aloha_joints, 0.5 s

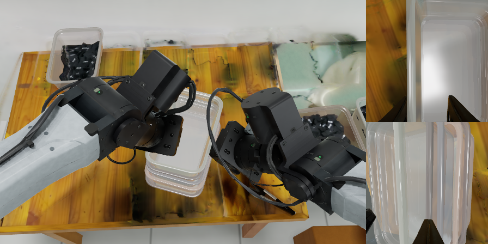R joints 36 70 42 -22 -14 64, 243 -41 131, 38 56 -73, -24 -70 -67, 0. L joints -41 85 69 -52 -7 -25, 266 56 150, 35 -16 -92, -27 -96 7, 35. Camera 0 4 707, 46 2 -89, 1 -100 -2
[-0.719, 1.481, 1.197, -0.906, -0.114, -0.444, 0.35, 0.620, 1.215, 0.741, -0.384, -0.244, 1.114, 0.00]

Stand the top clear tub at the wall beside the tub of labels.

[-0.719, 1.476, 1.197, -0.907, -0.116, -0.444, 0.00, 0.620, 1.215, 0.746, -0.382, -0.244, 1.114, 0.00]
